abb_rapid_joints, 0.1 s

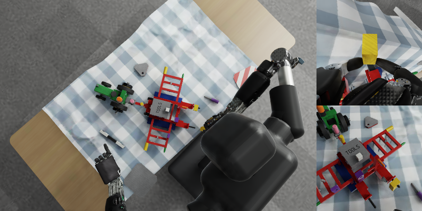R joints -67 -66 89 -131 82 11 9, 147 -44 55, 33 47 -82, -45 84 30, 16, tips 17 30 144, 0 73 138, -2 40 81, -17 39 79, -33 39 78. L joints -76 91 -91 -99 -2 20 42, 382 325 144, 64 -29 -71, 56 -45 69, 45, tips 7 19 147, 22 86 138, 14 40 79, 28 40 75, 44 41 72. Camera 292 112 1104, 7 -7 -99, -70 -72 0
T_ROB_R: MoveAbsJ [-67.5,-65.8,88.9,-130.5,81.8,10.7,8.6], vmax, fine, tool0;
T_ROB_R: g_MoveTo 16.1;
T_ROB_R: Set_thumb [17.4,29.9,143.9];
T_ROB_R: Set_index [0.0,72.6,137.7];
T_ROB_R: Set_middle [-2.1,39.9,81.3];
T_ROB_R: Set_ring [-16.7,38.9,79.2];
T_ROB_R: Set_little [-33.1,39.4,78.4];
T_ROB_L: MoveAbsJ [-76.3,90.6,-90.7,-98.7,-1.7,19.5,41.9], vmax, fine, tool0;
T_ROB_L: g_MoveTo 44.6;
T_ROB_L: Set_thumb [6.6,18.7,147.0];
T_ROB_L: Set_index [21.6,85.9,137.7];
T_ROB_L: Set_middle [13.7,40.4,79.0];
T_ROB_L: Set_ring [28.0,39.8,75.2];
T_ROB_L: Set_little [44.2,40.5,72.0];

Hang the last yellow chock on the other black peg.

T_ROB_R: MoveAbsJ [-65.6,-69.2,86.7,-130.7,72.9,9.9,1.1], vmax, fine, tool0;
T_ROB_R: g_MoveTo 0.0;
T_ROB_R: Set_thumb [17.4,29.8,143.9];
T_ROB_L: g_MoveTo 47.8;
T_ROB_L: Set_thumb [6.5,19.2,147.0];
T_ROB_L: Set_index [21.5,85.5,137.6];
